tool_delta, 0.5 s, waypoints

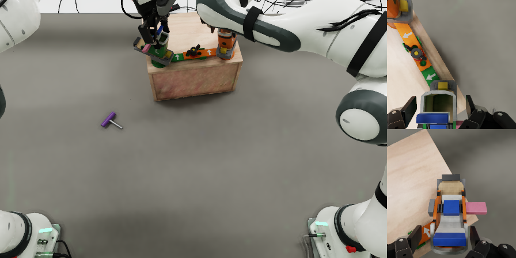R 115 718 662, 19 97 12, 92 -14 -37, 74. L -88 709 622, 23 96 -17, -35 -8 -93, 74. Camera 1028, 2 92 40, 100 -2 0

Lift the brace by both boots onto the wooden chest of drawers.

R498506494499500500501 L499499498500500500501
